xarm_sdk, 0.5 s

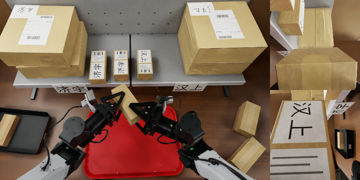R 249 2 233, 41 91 -4, -7 -2 -100, 92. L 294 42 244, 75 -66 -1, 1 -1 100, 60. Camera 51 0 784, 46 -1 -89, 1 -100 1
right.set_servo_cartesian([249.2, 2.1, 232.9, -92.6, 3.4, -24.7])
right.set_gripper_position(841)
left.set_servo_cartesian([293.8, 42.2, 243.6, 90.8, -0.1, 48.3])
left.set_gripper_position(550)

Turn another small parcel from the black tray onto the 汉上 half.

right.set_servo_cartesian([258.7, 9.2, 243.0, -91.4, 1.9, -27.2])
right.set_gripper_position(850)
left.set_servo_cartesian([294.0, 42.3, 243.6, 90.8, -0.1, 48.3])
left.set_gripper_position(177)
